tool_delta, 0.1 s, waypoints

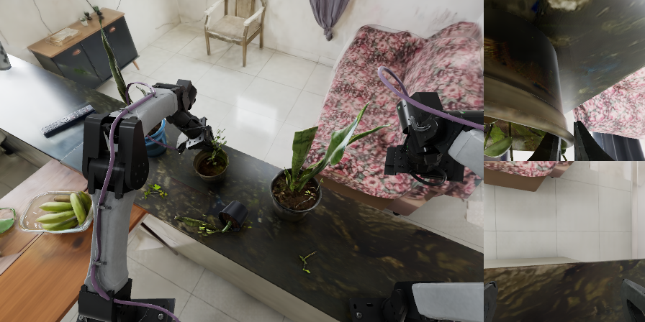R 437 492 333, 53 82 23, 81 -41 -41, 89. L -96 616 509, 50 87 1, -4 1 100, 8. Camera 692, 0 80 59, 100 0 0

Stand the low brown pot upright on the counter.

R500500500500500500501 L510485511507501496492
